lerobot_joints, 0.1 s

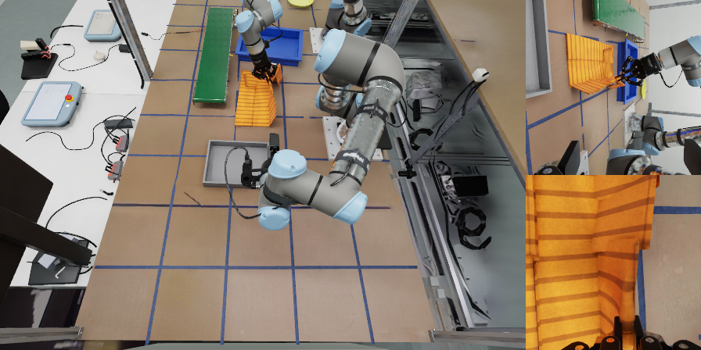R joints 123 -60 83 -96 -77 124, 390 107 107, -40 5 -91, -91 4 40, 12. L joints -27 -121 -67 -149 66 80, 407 640 311, -1 -94 -34, 0 -34 94, 88. Camera 469 1155 1027, -4 -49 -87, -100 1 4
{"right_j1.pos": 122.6, "right_j2.pos": -59.9, "right_j3.pos": 83.2, "right_j4.pos": -95.8, "right_j5.pos": -76.7, "right_j6.pos": 124.4, "right_grip.pos": 13, "left_j1.pos": -27.4, "left_j2.pos": -120.7, "left_j3.pos": -66.5, "left_j4.pos": -149.1, "left_j5.pos": 66.2, "left_j6.pos": 80.1, "left_grip.pos": 100}

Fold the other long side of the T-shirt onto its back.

{"right_j1.pos": 120.6, "right_j2.pos": -55.8, "right_j3.pos": 77.9, "right_j4.pos": -90.4, "right_j5.pos": -74.7, "right_j6.pos": 121.9, "right_grip.pos": 1, "left_j1.pos": -27.4, "left_j2.pos": -120.7, "left_j3.pos": -66.5, "left_j4.pos": -149.1, "left_j5.pos": 66.2, "left_j6.pos": 80.1, "left_grip.pos": 100}
